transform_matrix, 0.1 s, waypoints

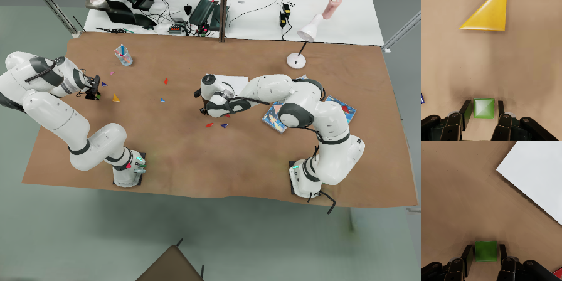R 362 59 13, 0 0 -100, 61 -79 0, 38. L 437 836 14, 1 -1 -100, -100 0 -1, 39. Camera -209 18 1172, 31 2 -95, 6 -100 0
right matrix: 0.793 0.609 -0.005 0.362 0.609 -0.793 -0.004 0.059 -0.006 0.001 -1.000 0.013; gripper: 0.038
left matrix: -0.003 -1.000 0.005 0.437 -1.000 0.003 -0.009 0.836 0.009 -0.005 -1.000 0.014; gripper: 0.039

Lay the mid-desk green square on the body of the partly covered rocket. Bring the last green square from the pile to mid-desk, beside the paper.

right matrix: 0.794 0.609 -0.002 0.362 0.609 -0.794 -0.001 0.060 -0.002 0.000 -1.000 0.013; gripper: 0.000
left matrix: -0.010 -1.000 0.003 0.438 -1.000 0.010 0.004 0.837 -0.004 -0.003 -1.000 0.012; gripper: 0.000
